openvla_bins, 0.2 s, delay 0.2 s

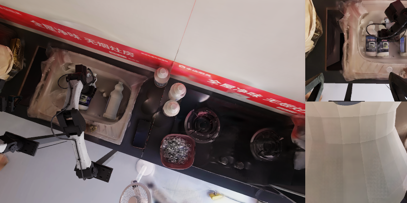R -419 -54 1210, -15 27 95, 94 33 6, 76. L -636 -30 837, 13 -34 93, 95 30 -3, 98. Camera 1123, 0 -10 -99

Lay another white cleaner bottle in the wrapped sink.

129 128 129 128 128 129 156 128 128 128 128 128 128 255
